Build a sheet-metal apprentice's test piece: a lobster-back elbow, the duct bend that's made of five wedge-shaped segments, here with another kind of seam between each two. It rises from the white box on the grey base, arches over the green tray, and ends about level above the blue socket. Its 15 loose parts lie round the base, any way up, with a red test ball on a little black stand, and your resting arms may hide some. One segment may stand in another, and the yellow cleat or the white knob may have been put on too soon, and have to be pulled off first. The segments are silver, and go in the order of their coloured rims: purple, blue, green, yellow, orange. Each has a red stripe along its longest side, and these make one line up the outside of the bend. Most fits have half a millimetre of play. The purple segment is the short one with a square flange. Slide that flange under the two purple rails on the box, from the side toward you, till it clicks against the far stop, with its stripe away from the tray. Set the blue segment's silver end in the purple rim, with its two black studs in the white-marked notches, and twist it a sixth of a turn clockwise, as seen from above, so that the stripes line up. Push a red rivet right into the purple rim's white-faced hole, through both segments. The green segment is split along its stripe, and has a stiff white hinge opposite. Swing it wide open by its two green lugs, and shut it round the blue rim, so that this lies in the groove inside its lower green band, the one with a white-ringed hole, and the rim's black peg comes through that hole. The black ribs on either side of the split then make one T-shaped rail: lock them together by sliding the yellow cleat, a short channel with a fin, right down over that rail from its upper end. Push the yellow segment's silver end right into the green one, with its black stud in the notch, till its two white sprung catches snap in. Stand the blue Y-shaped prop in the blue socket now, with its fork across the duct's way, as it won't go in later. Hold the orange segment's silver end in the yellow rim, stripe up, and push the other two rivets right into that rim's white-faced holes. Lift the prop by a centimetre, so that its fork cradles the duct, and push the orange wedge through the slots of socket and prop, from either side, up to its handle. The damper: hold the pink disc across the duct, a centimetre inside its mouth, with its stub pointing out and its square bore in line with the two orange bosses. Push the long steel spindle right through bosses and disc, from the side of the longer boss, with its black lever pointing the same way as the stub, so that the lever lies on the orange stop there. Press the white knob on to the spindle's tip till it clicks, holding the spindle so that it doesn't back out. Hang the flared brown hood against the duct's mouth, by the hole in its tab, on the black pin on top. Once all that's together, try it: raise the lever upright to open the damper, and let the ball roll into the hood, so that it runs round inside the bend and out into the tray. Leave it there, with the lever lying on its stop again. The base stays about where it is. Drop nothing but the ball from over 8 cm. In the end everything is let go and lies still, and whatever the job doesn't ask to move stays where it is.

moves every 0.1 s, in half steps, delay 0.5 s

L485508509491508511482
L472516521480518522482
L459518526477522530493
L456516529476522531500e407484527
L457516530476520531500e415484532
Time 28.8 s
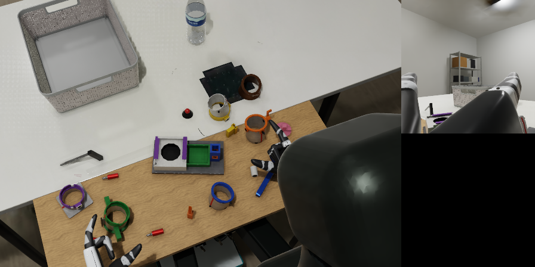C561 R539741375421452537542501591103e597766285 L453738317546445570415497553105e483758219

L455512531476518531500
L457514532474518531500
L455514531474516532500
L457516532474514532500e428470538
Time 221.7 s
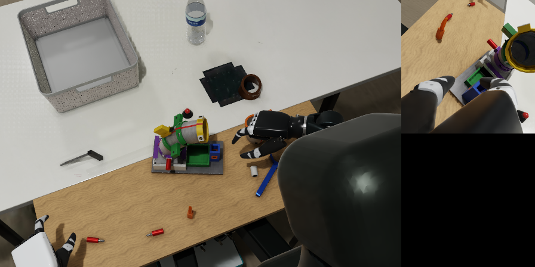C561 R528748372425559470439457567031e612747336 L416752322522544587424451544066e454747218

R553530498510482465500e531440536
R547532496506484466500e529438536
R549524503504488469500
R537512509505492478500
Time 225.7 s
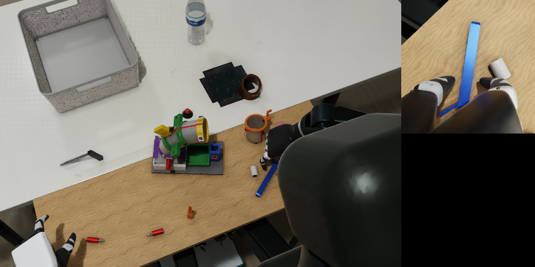C561 R550775368482591462408498540031e627717355 L416752322522544587424451544066e454747218

R500500500500500500500
hold
R501504498
hold
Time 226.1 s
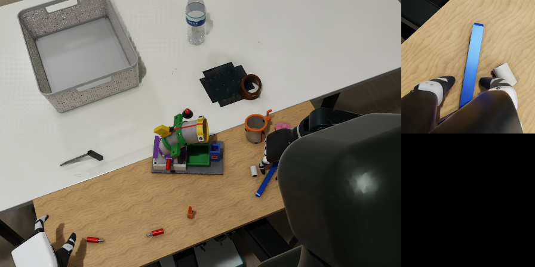C561 R550778366482590460408498538030e627717355 L416752322522544587424451544066e454747218

R503500503501500498500
R506496507502502496500
R506496507
R503498503
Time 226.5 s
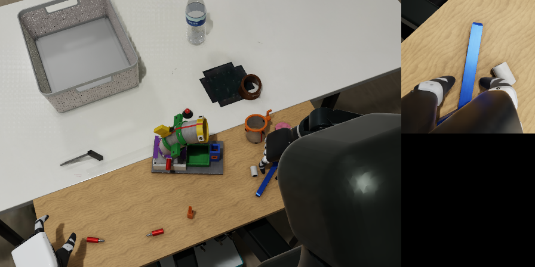C561 R550778367482590461408498539030e627717355 L416752322522544587424451544066e454747218

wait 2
R500500500501500498472
R500500500501500498472
R500498500500500500492
R500500500500500500492
R499500502500500500492
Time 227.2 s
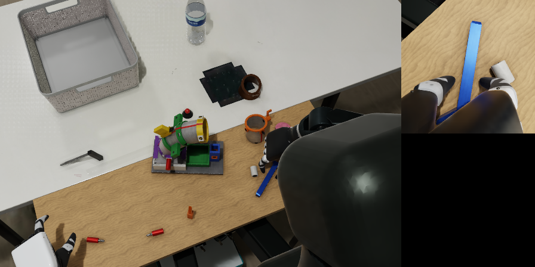C561 R550778367482590461408498539030e626716355 L416752322522544587424451544066e454747218

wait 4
R496458500504500502492
R493418501
R484420508520500510492
R482448518536504517492
R482470508538502518492
R486482497534500516492
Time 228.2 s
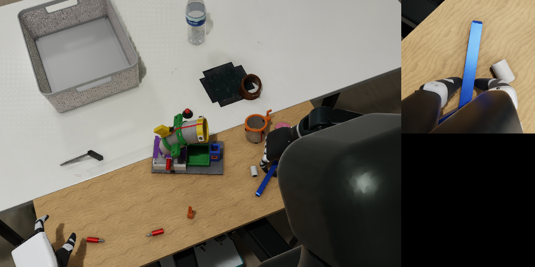C561 R550777367483591461408500539013e627715355 L416752322522544587424451544066e454747218

R482480497534498518492
R479478498533496520492
R481480499534494518492
R481482499534494518492
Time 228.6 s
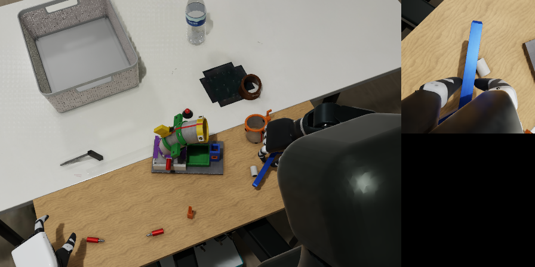C561 R546764370475595480409485538013e630712355 L416752322522544587424451544067e454747218

R479482498532492517492
R480484496533490516492
R479484498533488516492
R478486495531488515492e507536473
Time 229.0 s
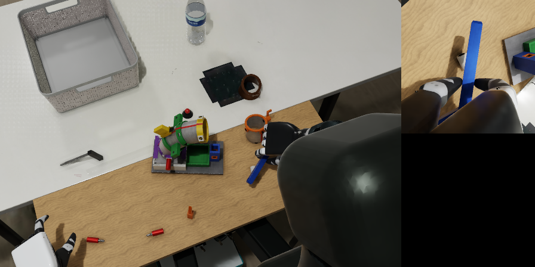C561 R543760371465594501411467531013e633714352 L416752322522544587424451544067e454747218

R477486497531486515492e504538474
R474488494531482515492
R478490495530482512492
R480488501530482510492
